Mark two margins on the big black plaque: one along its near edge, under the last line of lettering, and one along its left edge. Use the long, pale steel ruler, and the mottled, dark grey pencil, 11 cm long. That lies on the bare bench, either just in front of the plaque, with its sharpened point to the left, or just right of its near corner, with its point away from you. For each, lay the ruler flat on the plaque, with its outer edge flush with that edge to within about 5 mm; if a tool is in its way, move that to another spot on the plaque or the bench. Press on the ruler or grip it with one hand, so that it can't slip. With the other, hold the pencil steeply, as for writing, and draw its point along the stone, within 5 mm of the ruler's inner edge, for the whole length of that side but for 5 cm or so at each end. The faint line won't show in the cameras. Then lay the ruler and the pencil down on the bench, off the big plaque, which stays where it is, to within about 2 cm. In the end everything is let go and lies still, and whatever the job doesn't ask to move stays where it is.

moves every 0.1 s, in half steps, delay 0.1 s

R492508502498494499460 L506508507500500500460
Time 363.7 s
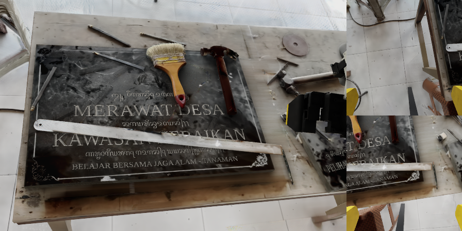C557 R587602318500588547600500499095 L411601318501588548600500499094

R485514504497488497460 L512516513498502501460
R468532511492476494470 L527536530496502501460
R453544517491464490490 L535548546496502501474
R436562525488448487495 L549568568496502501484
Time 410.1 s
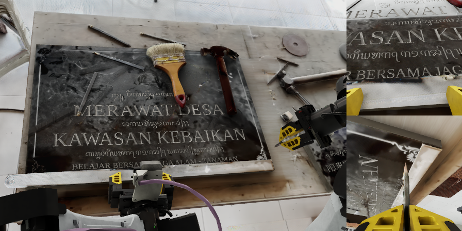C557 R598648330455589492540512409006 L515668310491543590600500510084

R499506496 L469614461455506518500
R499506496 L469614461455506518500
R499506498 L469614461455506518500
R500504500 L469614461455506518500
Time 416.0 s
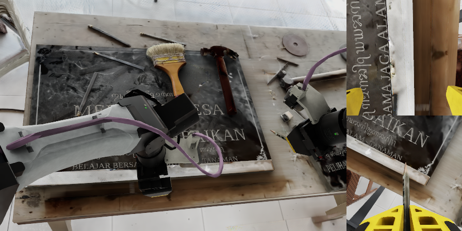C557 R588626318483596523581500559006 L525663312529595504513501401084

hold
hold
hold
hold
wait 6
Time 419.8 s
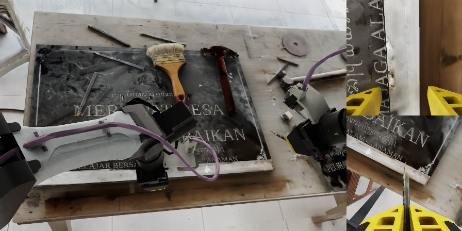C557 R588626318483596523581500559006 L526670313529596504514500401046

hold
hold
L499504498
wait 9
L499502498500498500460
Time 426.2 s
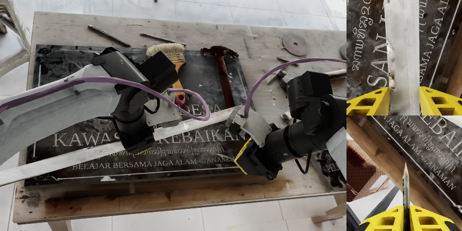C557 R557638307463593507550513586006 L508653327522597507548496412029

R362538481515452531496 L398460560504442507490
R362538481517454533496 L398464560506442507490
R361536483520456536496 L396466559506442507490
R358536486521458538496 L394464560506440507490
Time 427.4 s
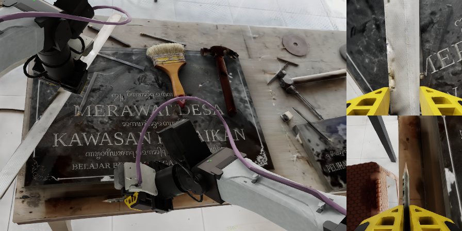C557 R508664293433574489488503599006 L467651356507598521597498477029

R476506511505500511496 L407492570515444502490
R483502507502500508496 L411504569514446505490
R489504505 L428526557512456505490
R492506502 L443540549510464506490
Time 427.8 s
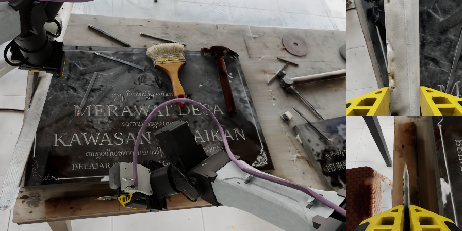C557 R506664295431572491487499599006 L454653364502597525600498503029

R494506502 L462548535510476506490
R494506500 L473558522508482506490
R496506499 L479548514506488507490
R496504501 L481532515506490507490
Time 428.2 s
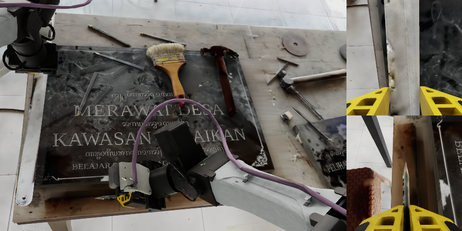C557 R505664295430571491487500599006 L451662366500597526599497511029

R498502501 L482510519508492506490
L482498517508494508490
L480498511505494509490
L479500508503494510490
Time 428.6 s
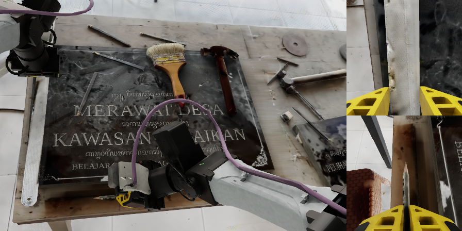C557 R505665295430571491487501599006 L452663368501596528599496511029

L479500506502494508490
L479500506502494508490
L481498505502494508490
L485498504502496506490
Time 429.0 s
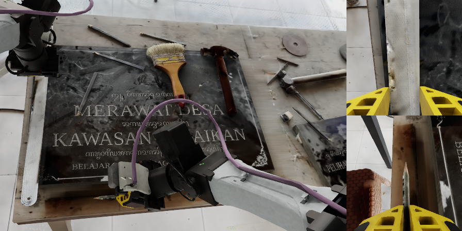C557 R505665295430571491487501599006 L450663369498596529599498512029

L490500503
hold
hold
hold
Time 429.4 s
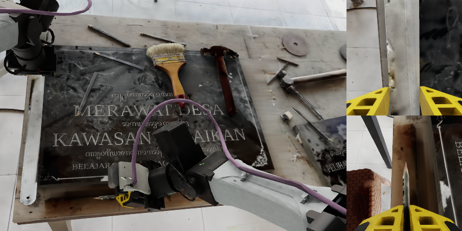C557 R505665295430571490487501599006 L449663369496596529599500513029

hold
R500506500 L502504501
R500510500 L502508501
R500522500 L504520501
R500530500 L504526501
R500524500 L504526499
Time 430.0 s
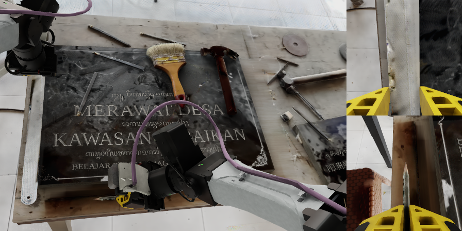C557 R505667294430571490487502599006 L449665369496595529599500514029

R497520503 L506524498500502500490
R495514505 L506520498
R495516505 L506518498
R497516503 L506516498
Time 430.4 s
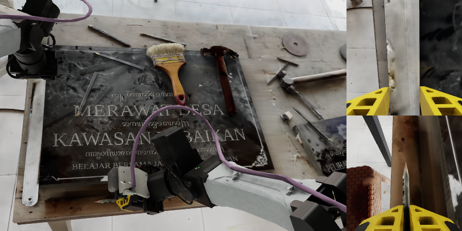C557 R505671294430571490487502599006 L449668369496596529599500514029

R497514505 L506516498
R497514505 L506516498
R497512503 L505514497
R499510502 L505510495
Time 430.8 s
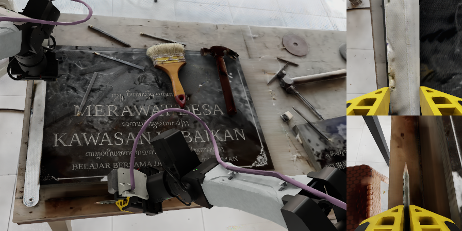C557 R505673294430571490487502599006 L449669370496595530599500514029

R499504502 L505508495
R497502503 L505506495
L505504495
L505504495
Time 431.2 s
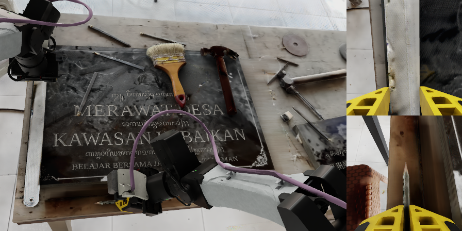C557 R505673294430571490487501599006 L449670369496595530599500514029

L503502497
hold
hold
hold
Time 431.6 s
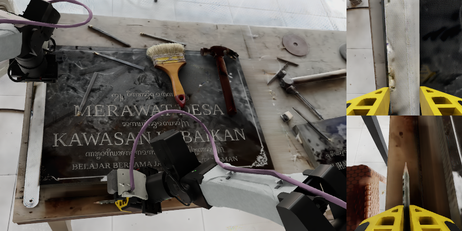C557 R504673295430571490487500599006 L449670369496595530599500514029

hold
hold
R502500499500500500514 L499500498498502499531
R502500499500500500512 L499500498498502499531
R502500501500500500509 L501498498498502501527
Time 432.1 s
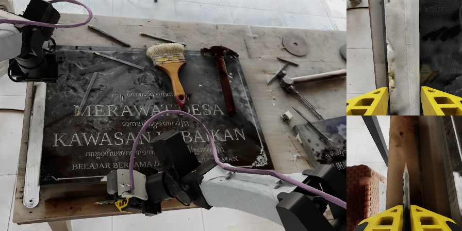C557 R505674294430571490487501599017 L449670369496595530599500514057

L504498499
hold
hold
hold
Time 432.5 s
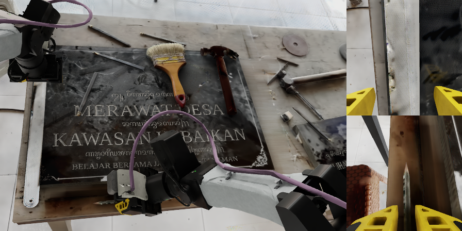C557 R505674294430571490487501599017 L449670369496596529599500513059

hold
hold
R500494500 L502500499
R500490500 L502500499
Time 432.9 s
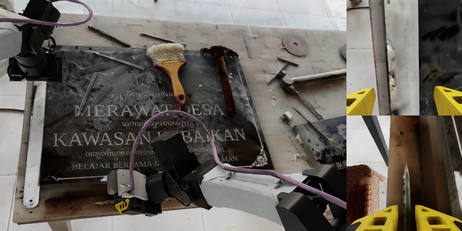C557 R505674294430571490487501599017 L449669369496596529599500513059

R500474500 L501490498
R501460502 L503478497
R511434510502504501500 L512460484499508502500
R515412519505508503500 L519446472497514505500
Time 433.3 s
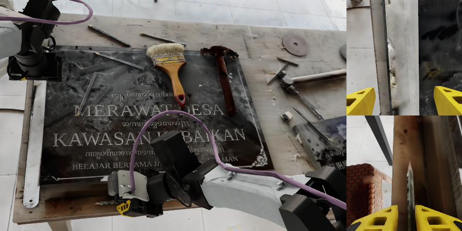C557 R506672293431572489487503599017 L449668369496596528599501512059

R537402531505514505500 L539436446492530510500
R556406539503518503500 L553422428493540514500
R582426544501524504500 L569418409492552517500
R595440545499528504500 L573422395491560521500
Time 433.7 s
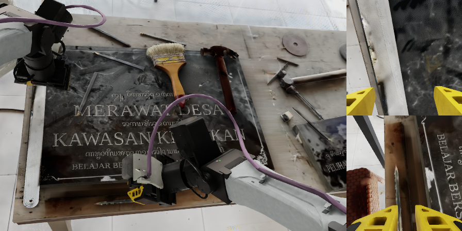C557 R514658300428570499498500600017 L458663360496597522600506494059

R606454546500530506500 L572448381486566524500
R608460548500530508500 L567472370481568528500
R606466546503528510500 L562484369478570527500
R599468546503526512500 L561484372478570525500
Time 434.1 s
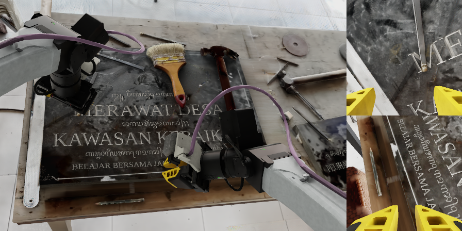C557 R533654310428568514521502598017 L474659342493598516589514457059

R581468540506520513500 L562480376479570522500
R566466536507514512500 L562478378480570520500
R540472525507506511500 L562478378480570518500
R525478516504502507500 L562480378479570516500
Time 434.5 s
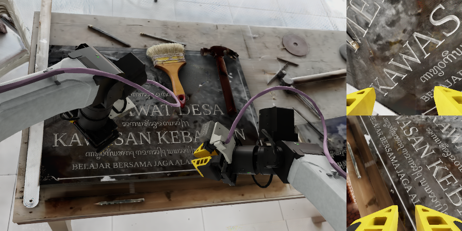C557 R546652316428565525534502594017 L488659323488599508565514425059

R508482508503498505500 L565488385476568513500
R502484506503498505500 L566500389474566511500
R499484504 L554522401474558511500
R499486504 L544542410475550513500
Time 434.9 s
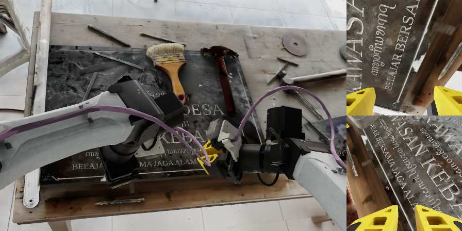C557 R547651316427563525533502594017 L501658307485599505533510406059

R500486506 L527544431478538510500
R500486506 L521540449483528507500
R502488506 L510526468488516503500
R501492504 L506520482492508500500
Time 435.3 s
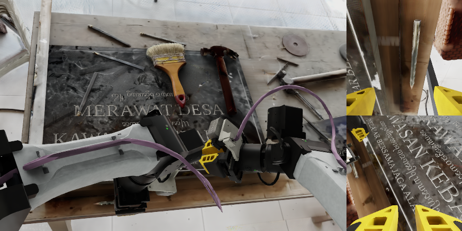C557 R547650317426562525533501594017 L506665297481598500515503401059

L501512487494502500500
L499510490
L495510491
L494508491
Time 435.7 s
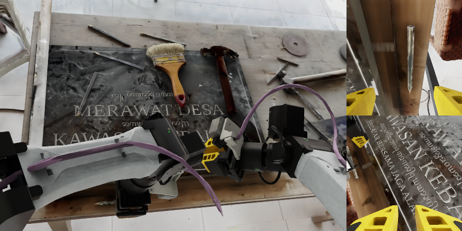C557 R547650317426562525533501594017 L507665297482598499514502401059

L494508491
L495508489
L494508491
L494506493
L495504495
L497502497
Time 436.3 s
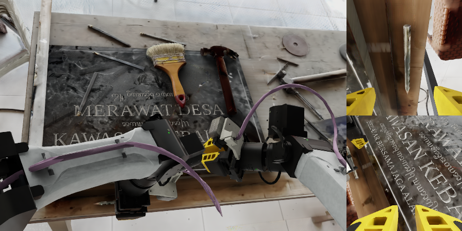C557 R547650317426562525533501594017 L506666296481598498514500401059

L498502499
hold
hold
hold
L500500500501500502460
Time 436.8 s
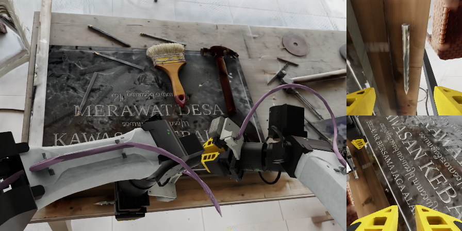C557 R547650317426562525533501594017 L506666296481598497514500401059

L500500500501500502460
L500498500500500500475
L499496502502500499495
L501494502
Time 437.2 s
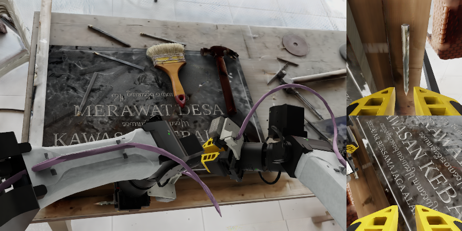C557 R547650317426562525533501594017 L506667296480598497514500401016

L500494500
L501494502
L499494502
L499496502
L500496500
L498502501
L498508501
L496518501
L501522502
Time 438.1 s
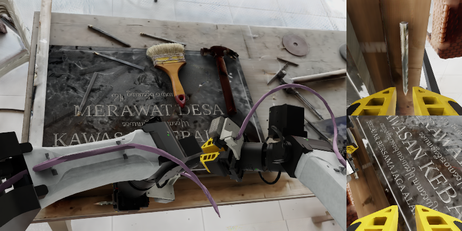C557 R547650317426562525533501594017 L505668295479598496514499401016

L503520503
L506516507
L508516506
L505518505
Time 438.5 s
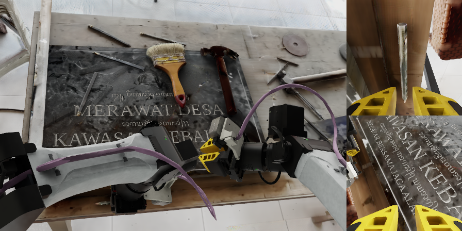C557 R547650317426562525533501594017 L505671295480598496514499401016

L505516503
L505518505
L505518505
L503518503
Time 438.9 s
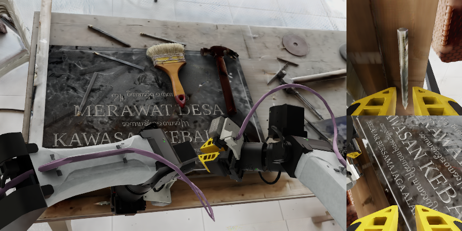C557 R547650317426562525533501594017 L505673295481598497514500401016

L502516501
L502514501
L503510503
L501510502
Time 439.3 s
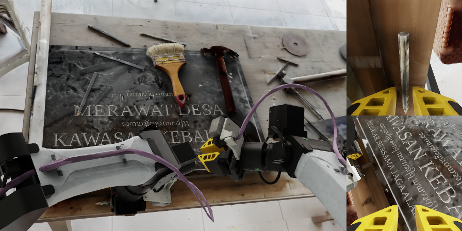C557 R547650317426562525533501594017 L505674295481598497514500401016

L501510502
L501510502
L501510502
L500510500
L498508501
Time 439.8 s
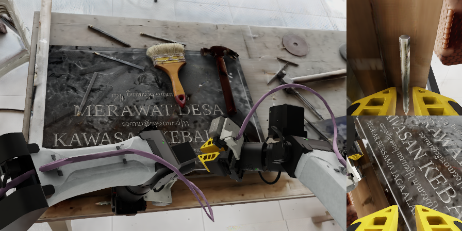C557 R547650317426562525533501594017 L505674295482598498514500401016

L498508499
L498504501
L498504499
L498504499499500502484
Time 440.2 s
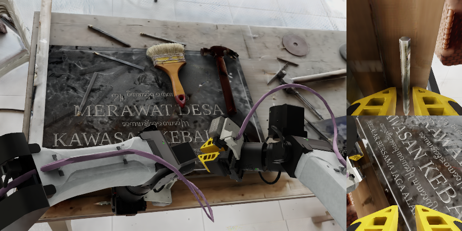C557 R547650317426562525533501594017 L505675295482598498514500401016

L498504499499500502484
L498504501499500502495
L498504501499500502495
L498504501501500502495
L498504501
L498504501
hold
L498504501
L498504501
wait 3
R500500500499500498484 L498494501
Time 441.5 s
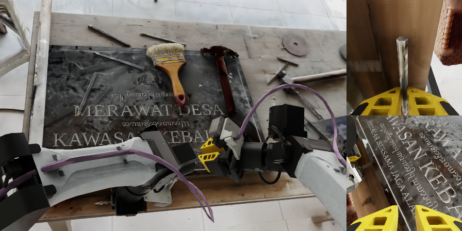C557 R547650317426562525533501594017 L505675295482598497514500401005

R500500500499500498484 L499484502
R500500500500500500495 L499466502
L497448503502500499495
R489502497 L493418504505498495495
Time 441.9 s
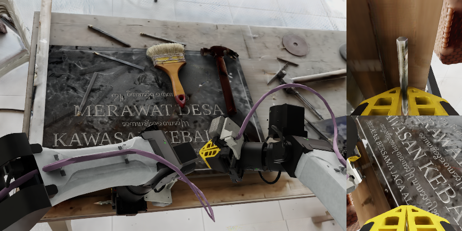C557 R547650317426562525533501594000 L505674295480598497514500401005

R478502496 L489392507506498490495
R452504492501500502500 L481364513508496483495
R430506486501502504500 L477340521512494474495
R403510478502504506500 L461338531515490465495
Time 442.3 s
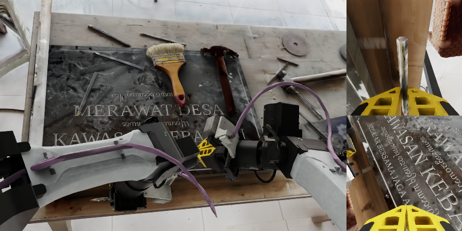C557 R540650316425561523530501595000 L503663296481598498516501401005

R388506484502508508500 L449348534518486458495
R378502491505510509500 L434376540517484448495
R373500499505514511500 L429402544519484441495
R372498503507518512500 L435428553521484430495
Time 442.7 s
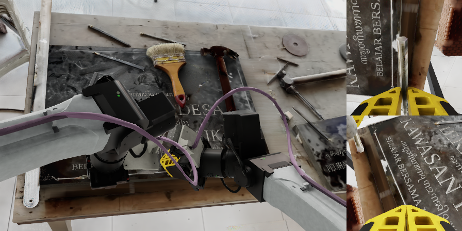C557 R520652310422559519525502597000 L490646303498600504526504404005

R372502508506520513500 L446440560524484421495
R372504508506520515500 L459448565529486414495
R372500509506520515500 L471450568530486409495
R368492510509520518500 L481448567531490407495
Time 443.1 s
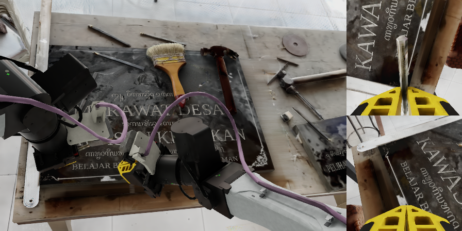C557 R499656306421558519526503597000 L474645310527596512543499410005

R362478516511518520500 L487444566533492406495
R360476517514518523500 L492440562535496406495
R362480516512516522500 L493436558535498406495
R377494512511516520500 L496436555537500405495
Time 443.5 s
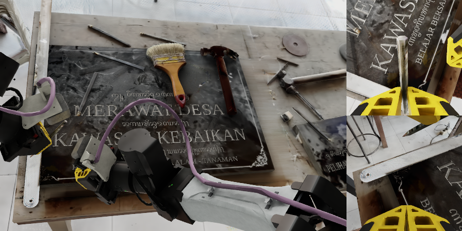C557 R476658304419554522527502596000 L465647318557579522553485417005

R392502513510516520500 L495436551537502405495
R416506512509514518500 L498444546536504412495
R435506513507512517500 L499454544534504418495
R456496514506510515500 L503466534531508432495
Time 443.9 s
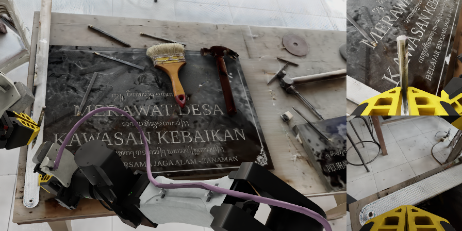C557 R462664302417551524529502596000 L460651324579552532552469421005

R469488515508510514500 L505468526531508444495
R478482512507508512500 L508456521530510459495
R484480510507506511500 L509452516530510471495
R488482509505506509500 L507446512528510480495
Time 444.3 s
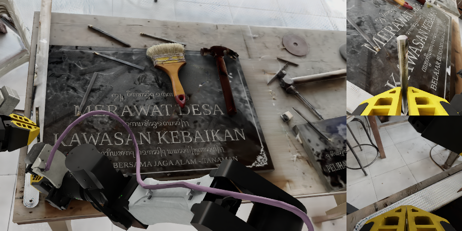C557 R460664303417549526531501595000 L459655327587535534547461421005

R489484507505506509500 L505450505525508485495
R489484507505506509500 L504454501520508489495
R489484507504504507500 L504460499518508491495
R493488504503504505500 L504462499516506491495
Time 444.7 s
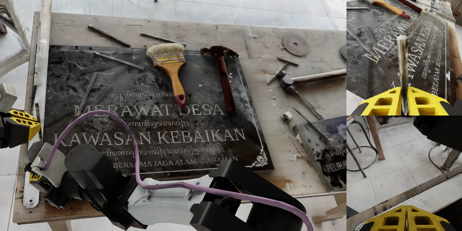C557 R459663304416547528532501595000 L460653328589531535545463419005

R495492503 L502462499514506492495
R499498502 L502468499513506494495
L502474499510504497495
L502478499510502497495
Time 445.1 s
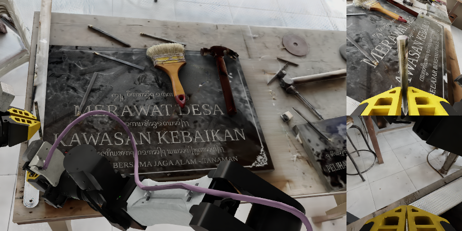C557 R458662304416545529533501594000 L460651327590527534542464417005

L501484502508500500495
L501492502
hold
L499504498
